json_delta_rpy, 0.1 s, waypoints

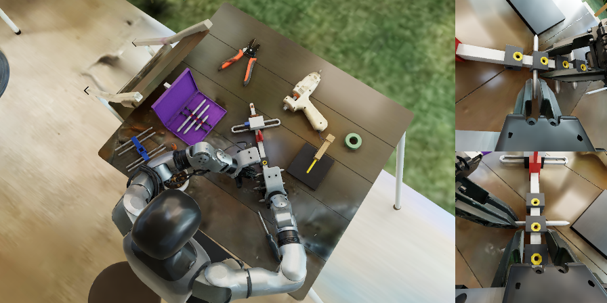R 346 -70 15, 46 55 -70, 75 -66 -2, 32. L 332 -31 17, 37 -61 -70, -63 -72 29, 7. Camera 51 -151 1237, 23 19 -96, 61 -79 -1

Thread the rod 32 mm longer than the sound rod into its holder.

{"right": {"position": {"x": -0.1, "y": 0.2, "z": 0.0}, "rotation": {"roll": -0.2, "pitch": 0.4, "yaw": 0.1}, "grip": 0.54}, "left": {"position": {"x": 0.8, "y": 0.1, "z": 0.9}, "rotation": {"roll": -0.1, "pitch": -0.2, "yaw": 0.1}, "grip": 0.24}}
